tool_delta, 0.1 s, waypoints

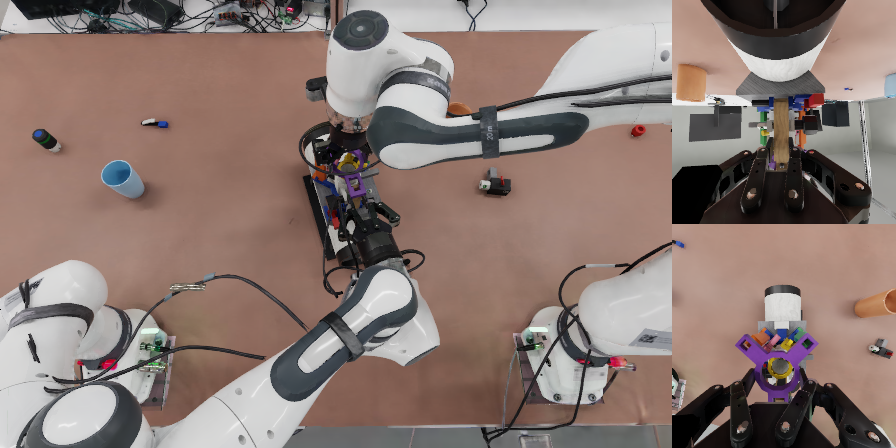R 22 734 412, -2 100 1, 96 2 29, 69. L 41 785 353, -28 24 93, -96 0 -29, 24. Camera 1038, 0 94 35, 100 0 0

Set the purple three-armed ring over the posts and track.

R499502496500499500460 L500500500501500500476
